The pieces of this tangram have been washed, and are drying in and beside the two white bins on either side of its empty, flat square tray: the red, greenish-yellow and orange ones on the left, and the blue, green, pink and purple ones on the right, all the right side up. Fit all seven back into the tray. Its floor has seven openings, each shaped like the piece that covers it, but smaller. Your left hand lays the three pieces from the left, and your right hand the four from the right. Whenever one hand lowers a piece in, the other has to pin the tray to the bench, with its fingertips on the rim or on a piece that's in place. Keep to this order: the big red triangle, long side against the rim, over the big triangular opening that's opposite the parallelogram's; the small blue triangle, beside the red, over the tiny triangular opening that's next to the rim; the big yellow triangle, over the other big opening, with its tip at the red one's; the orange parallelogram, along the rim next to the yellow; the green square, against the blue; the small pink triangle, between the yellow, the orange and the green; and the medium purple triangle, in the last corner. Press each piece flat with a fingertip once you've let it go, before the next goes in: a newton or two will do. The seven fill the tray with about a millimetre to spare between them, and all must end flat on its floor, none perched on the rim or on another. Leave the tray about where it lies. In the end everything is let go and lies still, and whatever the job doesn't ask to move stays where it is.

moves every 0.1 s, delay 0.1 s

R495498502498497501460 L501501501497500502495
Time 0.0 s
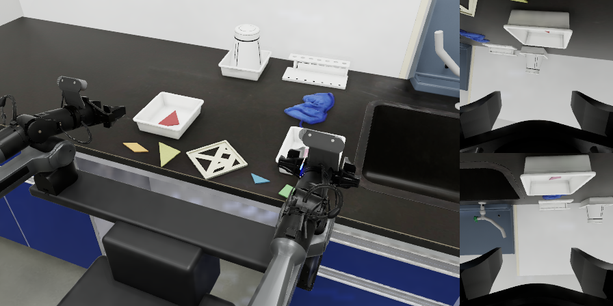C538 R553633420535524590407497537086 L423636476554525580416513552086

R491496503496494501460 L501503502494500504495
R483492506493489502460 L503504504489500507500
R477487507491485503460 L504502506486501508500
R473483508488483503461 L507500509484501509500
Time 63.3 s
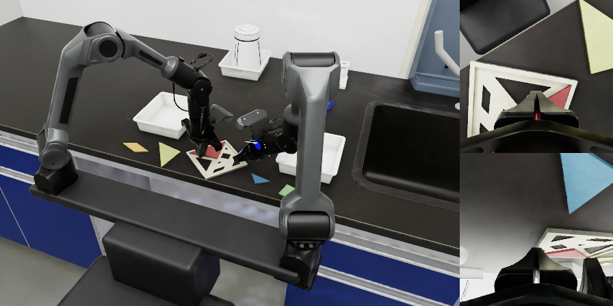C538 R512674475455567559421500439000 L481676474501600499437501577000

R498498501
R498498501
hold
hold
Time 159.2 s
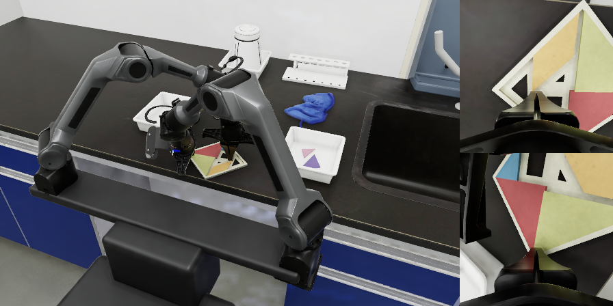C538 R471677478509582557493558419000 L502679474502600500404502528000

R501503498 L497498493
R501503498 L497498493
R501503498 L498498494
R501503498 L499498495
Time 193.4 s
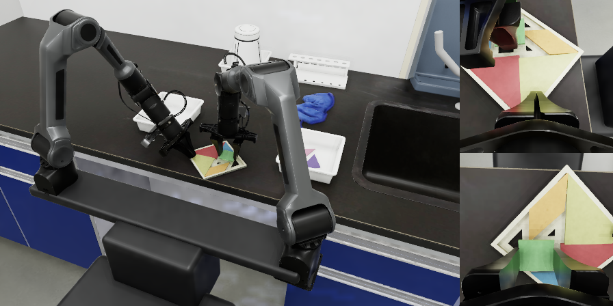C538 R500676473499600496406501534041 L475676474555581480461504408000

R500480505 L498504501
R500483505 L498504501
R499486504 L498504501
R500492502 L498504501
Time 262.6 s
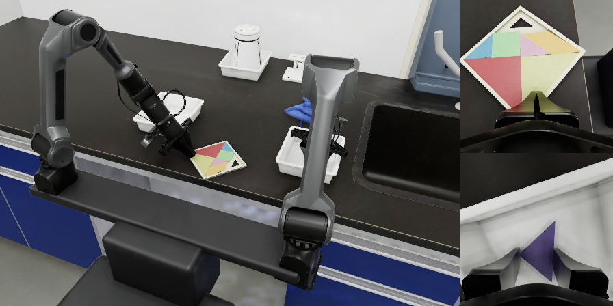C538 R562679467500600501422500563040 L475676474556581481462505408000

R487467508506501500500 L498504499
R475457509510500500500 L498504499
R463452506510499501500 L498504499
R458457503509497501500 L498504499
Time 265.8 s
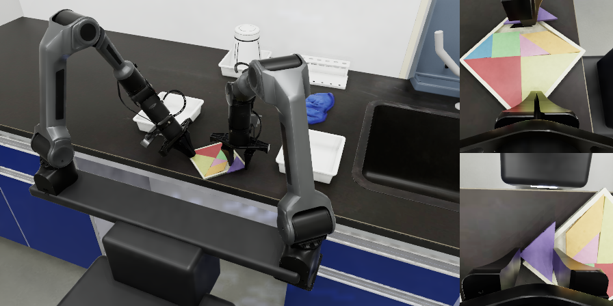C538 R508678464500600496406501535040 L475676474556581481462505408000

R500492507 L498504499
R500494504 L498504499
R500496502 L498504499
R500497501 L498504499
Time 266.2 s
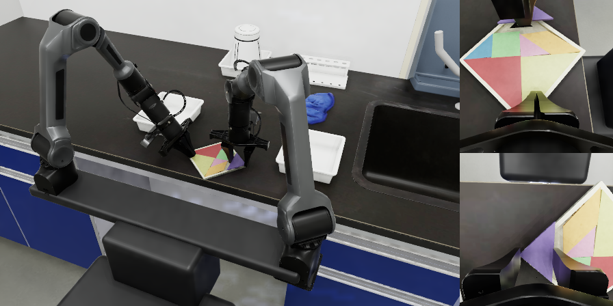C538 R508676466501600498406501534040 L475676474556581481462505408000

R500497501 L498504499
R500498501 L498504499
L498504499
L498504499
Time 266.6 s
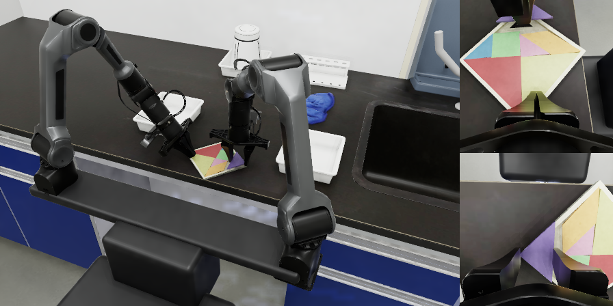C538 R508676466500600499406501534040 L475676474556581481462505408000

L498504499
R499502502 L498504500
R498504504 L498504499
R497506505 L498504499
R497508504500499500500 L498504499
R497510503 L498504499
R497509503 L498504500
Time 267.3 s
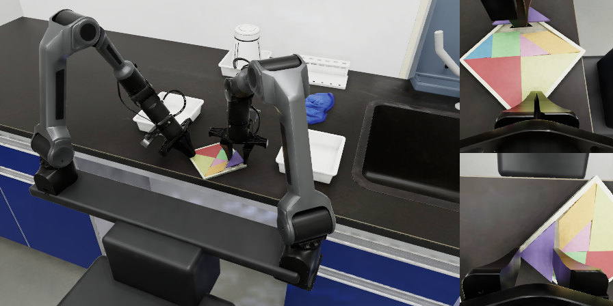C538 R507676468500600500406500534040 L475676474556581481462505408000

R497509503 L498504499
R498508502 L498504499
R499507501 L498504500
R499506501 L498504499
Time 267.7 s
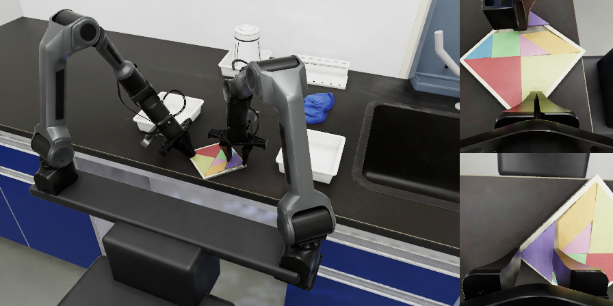C538 R506677468500600499406501534040 L475676474556581481462505408000

R499506501 L498504499
R499505501 L498504499
R499505501 L498504499
R499504501 L498504499
R499502501 L498504499
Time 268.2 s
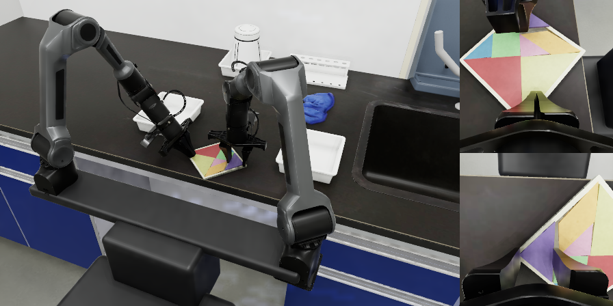C538 R506678468501600499406501534040 L475676474556581481462505408000

L498504499
L498504499
L498504499
L498504499
R500501500500500500514 L498504499
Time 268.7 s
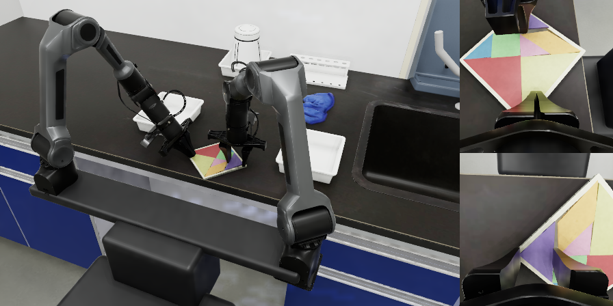C538 R506678468500600499406501534040 L475676474556581481462505408000

R500501500501500500506 L498504499
L498504499
L498504499
R500501498 L498504499
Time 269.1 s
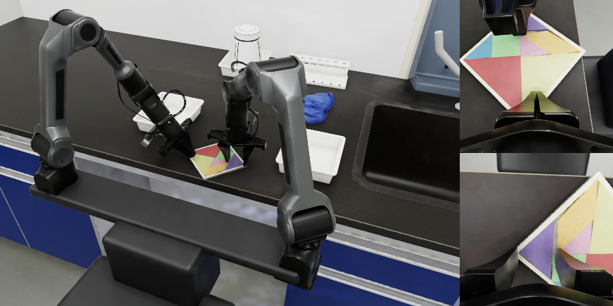C538 R506678469501600500406501533046 L475676474556581481462505408000

R500501498 L498504499
R500501498 L498504499
R500499498 L498504499
R501496498 L498504499
R501494498 L498504499
R501492498 L498504499
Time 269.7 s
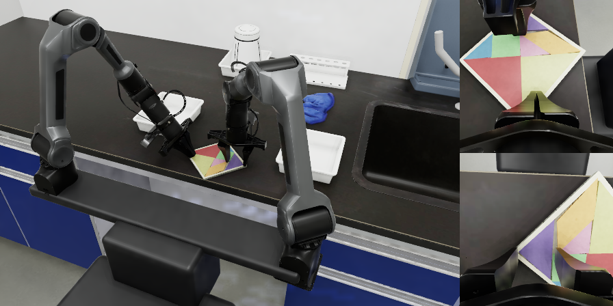C538 R506678469500600500406500533046 L475676474556581481462505408000

R500492498 L498504499
R501492498 L498504499
R501493499 L498504499
R501493499 L498504499
R501493499 L498504499
R501493499 L498504499
R501495499 L498504499
R501497499 L498504499
L498504499
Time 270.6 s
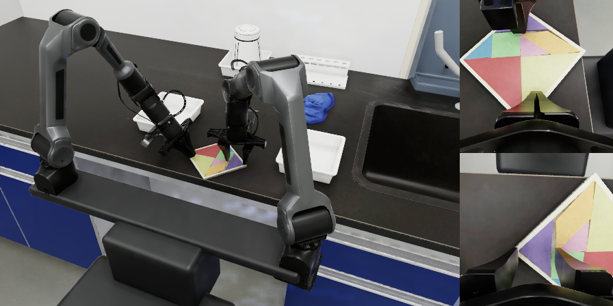C538 R506677469500600501406500533046 L475676474556581481462505408000

L498504499
L498504499
L498504499
L498504499
L498504499
L498504499
L498504499
L498504499
L498504499
R499499502501500500495 L498504499
R499499503502500500495 L498504499
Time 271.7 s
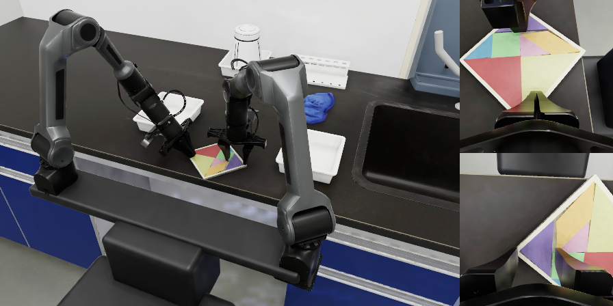C538 R506676469501600500406500533045 L475676474556581481462505408000

R499499503503500499493 L498504499
R500500504504500499493 L498504499
R500500504505500499493 L498504499
R501501505505500498493 L498504499
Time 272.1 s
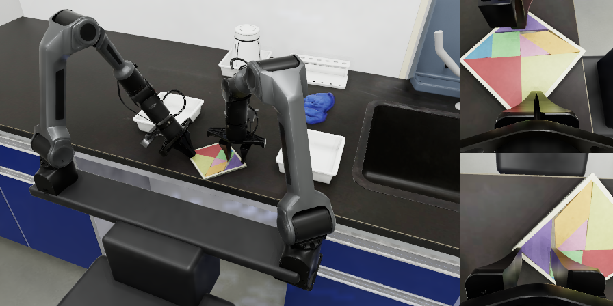C538 R506676469501600502406500534035 L475676474556581481462505408000

R501502504505499498493 L498504499
R501503503504499498493 L498504499
R501504502503499498493 L498504499
R501505501502499499493 L498504499
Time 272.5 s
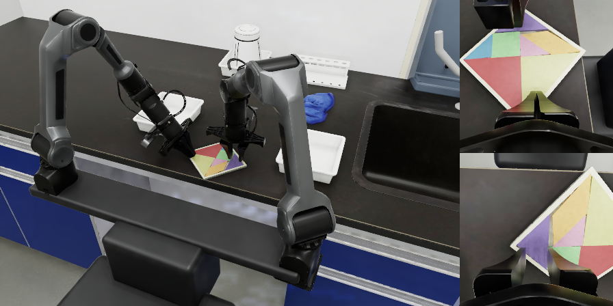C538 R505675470502600506406500534025 L475676474556581481462505408000

R502506501502499499493 L498504499
R502507500501499499493 L498504499
R502507500501499499493 L498504499
R502508500501499499494 L498504499
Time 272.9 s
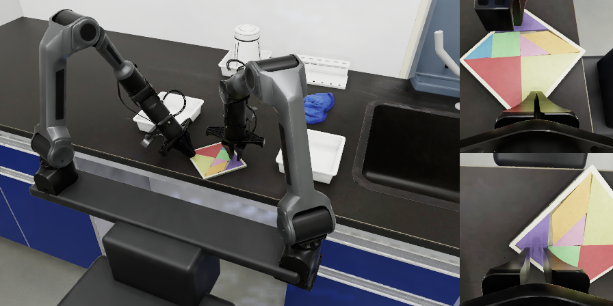C538 R505676471502600507406500534015 L475676474556581481462505408000

R502509499501499499495 L498504499
R502509498500499499495 L498504499
R502509498500499499495 L498504499
R502510498500499499495 L498504499
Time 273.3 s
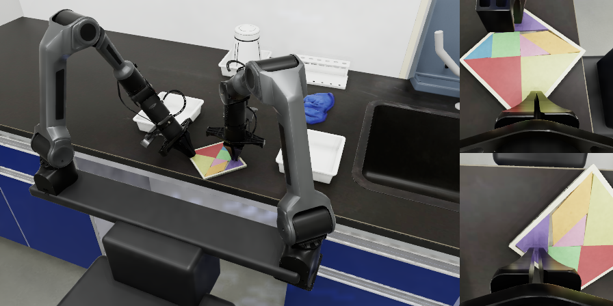C538 R505676471502600508406500534005 L475676474556581481462505408000

R502509498 L498504499
R502509498 L498504499
R502508498 L498504499
R502508499500499499506 L498504499
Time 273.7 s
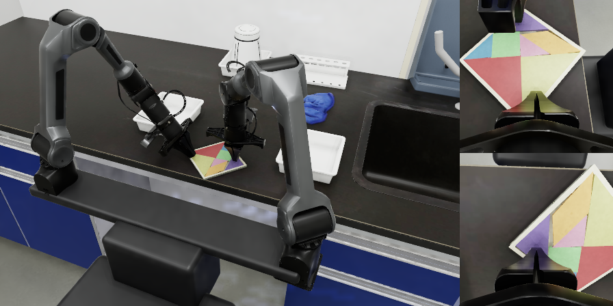C538 R505676471502600508406499534000 L475676474556581481462505408000

R502508499 L498504500
R502507499 L498504499
R501504499 L498504499
L498504499
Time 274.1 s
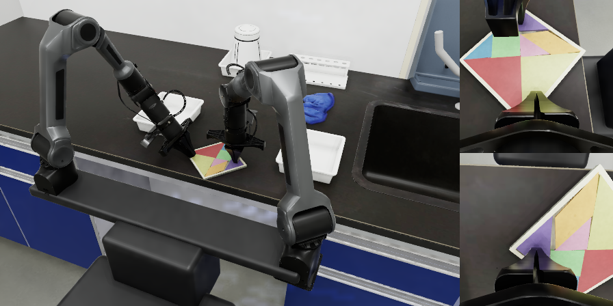C538 R506678470503600508406500534000 L475676474556581481462505408000

L498504499
R499498501 L501498500
R499494503501500500500 L503492500500501499500
R499489503 L503488500
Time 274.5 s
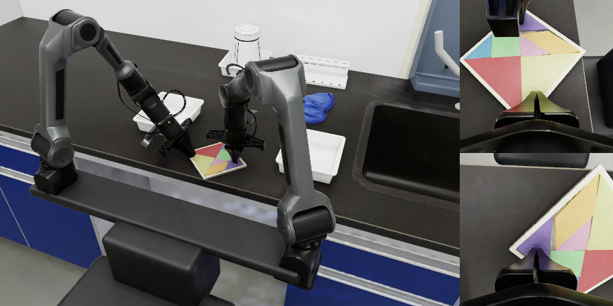C538 R506678470503600508406500533000 L475676474556581481462504407000

R499485503 L503484499
R499486503 L503484500
R498487504 L504486500
R498488503 L505488500
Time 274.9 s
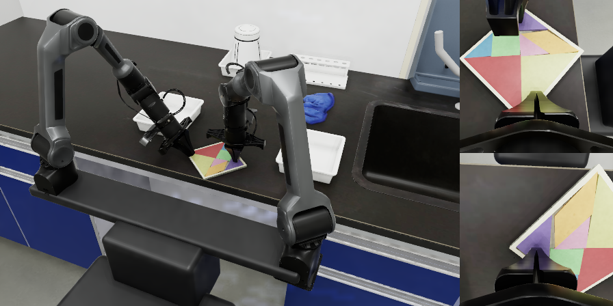C538 R506677471503600508406500533000 L474675474555582481462504407000

R498489503 L505489500
R498489504 L505489500
R499490504 L505489500
R499492503 L505492500
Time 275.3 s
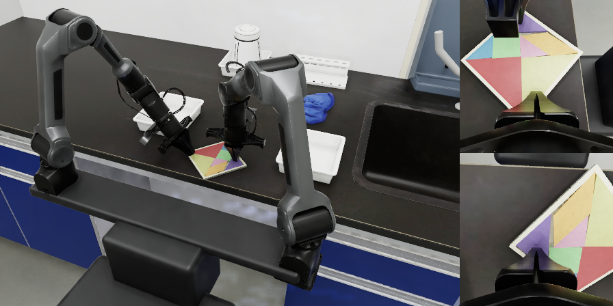C538 R506676471503600509406500533000 L474674474555581481462504408000

R499495501 L503495500
R500498501 L502498499
hold
hold
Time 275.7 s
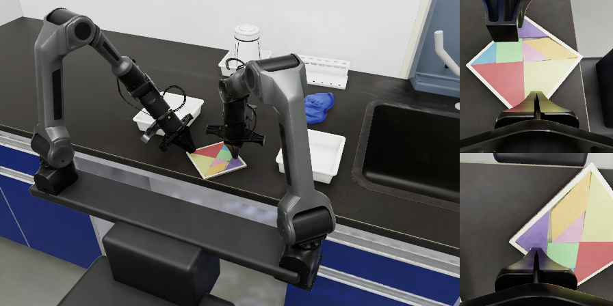C538 R505674471503600509406500533000 L475673474556580481461505408000

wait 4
R505496496500500501540 L497497501502502501540
R511492492500501501540 L494494501504504501540
R521485485501501502532 L491491502508508501533
R529483479500502502512 L489489503510511501514
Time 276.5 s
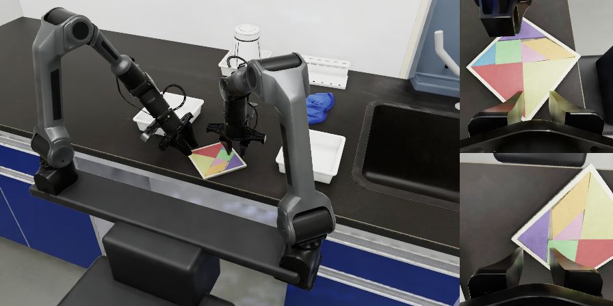C538 R507672471502599510406499533037 L475671474555581481459507409036

R524488483 L490493502508509501500
R524488483501503502500 L490494503509510501500
R526487481502503502500 L489495506510511501500
R527487480502503503500 L489495506510511501500
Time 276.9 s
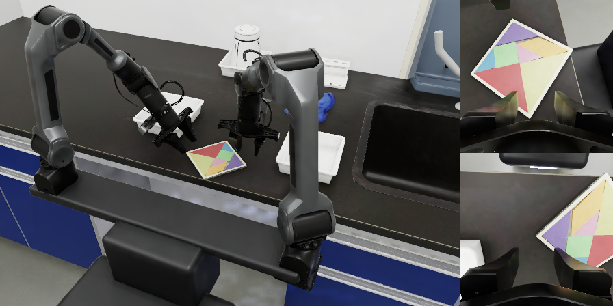C538 R515665465501599512406497534044 L472668474553583482449515415044

R528485481504503503500 L489495507511512501500
R529484481505504503500 L489495508512512502500
R527487482505504502500 L490495509511512502500
R528487483506505502500 L490495510512513502500
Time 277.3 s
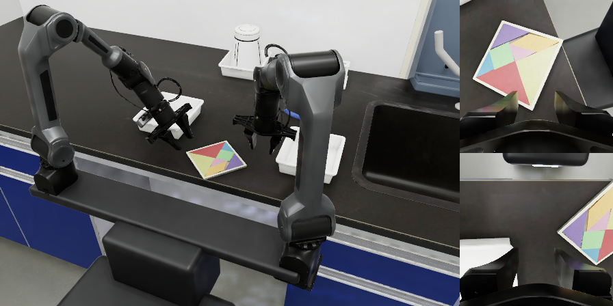C538 R524658458500599517407493537044 L470665475550585484437522425045

R528487482507505502500 L489494511514515502500
R521492487506504502500 L491496510512511502500
R517495491505504502500 L491496511513512502500
R515497493505504502500 L490495512514514503500
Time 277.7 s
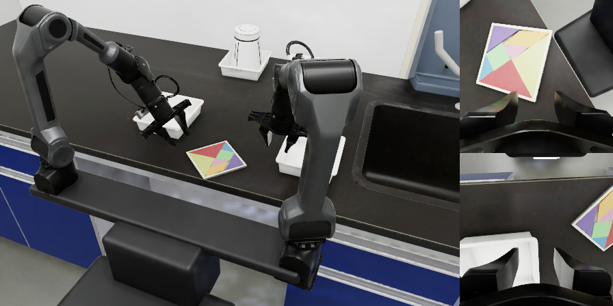C538 R532651452499597524409490540044 L467663476546587486427529438045

R510501496503503501500 L489494513516517504500
R505505499 L488493514517518504500
R501508502 L489493513517518504500
R501509503 L490494513517519504500
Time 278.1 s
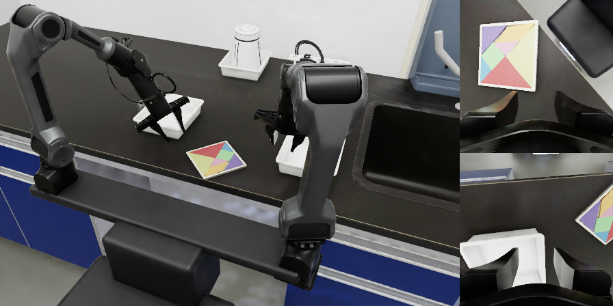C538 R535649450500596527410488541044 L463660477541591489416533456045

R501509503 L490493514517519505500
R501509503 L490493514518519505500
R501508502 L491493515518519505500
R500506501 L491493515518519505500
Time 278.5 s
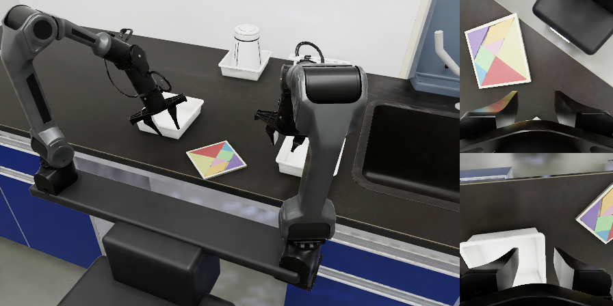C538 R535649451500596528410487542044 L459658479534594495408532480045

R499504501 L492493516518519506500
R499502500 L492492516518519506500
L493492516518519506500
L494493516517517505500
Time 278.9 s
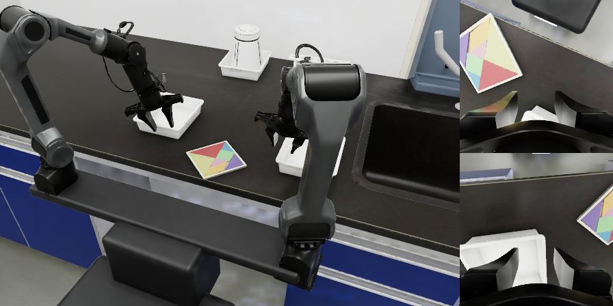C538 R535651451499596527410487542044 L455655480527596501404527503045

L497495515514514504500
L498495515513512503500
L499495515512512503500
L499495515513512503500
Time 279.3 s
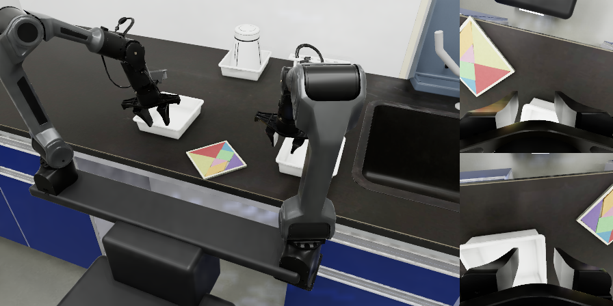C538 R535651451499596527410487542044 L452653482521597508404520519045

L500495515512512503500
L500495515512511503500
L502497513509508501500
L504498512508506500500
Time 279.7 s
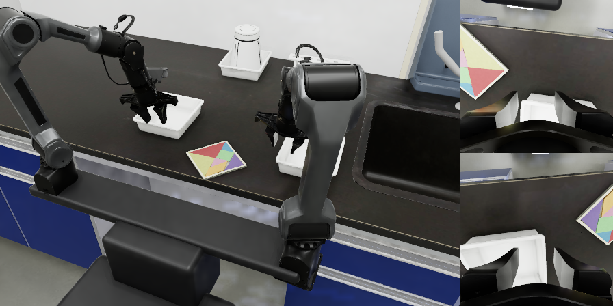C538 R535651451499596527410487542044 L450652483518598512405513530045

L506499512506504499500
L506500511506504499500
L506500511505503498500
L506500511505503498500
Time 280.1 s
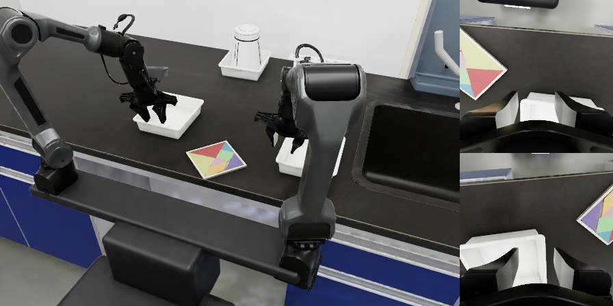C538 R535651451499596527410487542044 L449652483517598513406512531045

L506500511505503498500
L505500509504501499500
L503501506
L501501503
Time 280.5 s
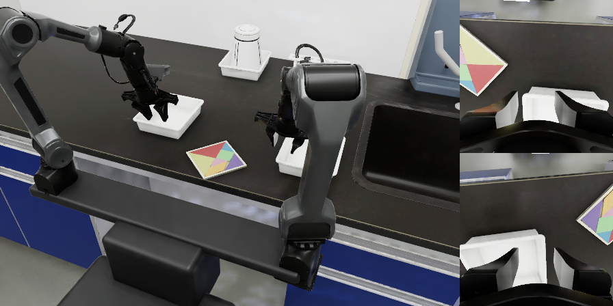C538 R535651451499596527410487542044 L451651485519597516407512535045

hold
hold
hold
hold
hold
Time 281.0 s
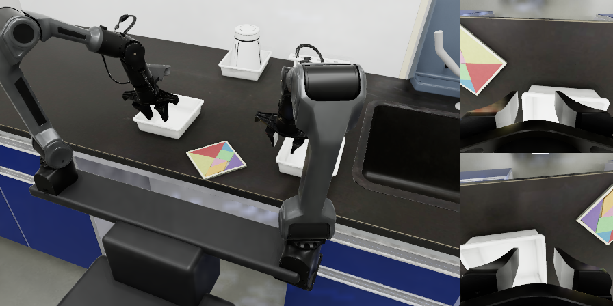C538 R535651451499596527410487542044 L451652486519597517407512535045

hold
hold
hold
hold
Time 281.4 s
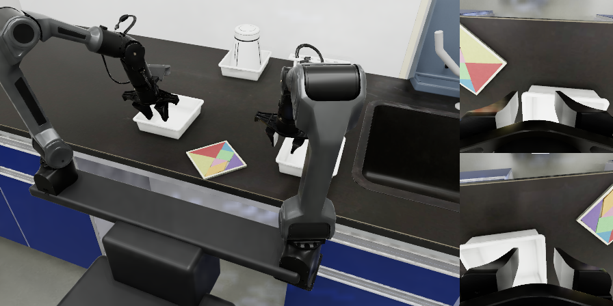C538 R535651451499596527410487542044 L451652486519597517407512535045

hold
hold
hold
hold
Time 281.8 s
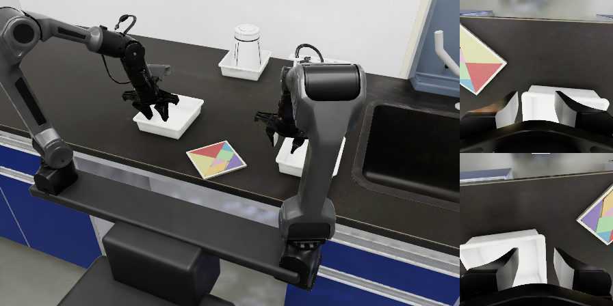C538 R535651451499596527410487542044 L451652486519597517407512535045

done
